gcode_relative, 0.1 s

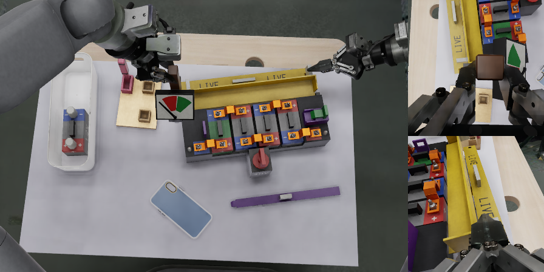R 586 -190 103, -6 85 -52, 100 7 -1, 0. L 496 119 259, 1 -44 -90, -100 -2 0, 22. Camera 108 43 1230, 26 1 -97, 4 -100 0

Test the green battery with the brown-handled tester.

T2 G91 G1 X7.5 Y17.6 Z-15.4 A0.0 B0.0 C-1.6 S0.0
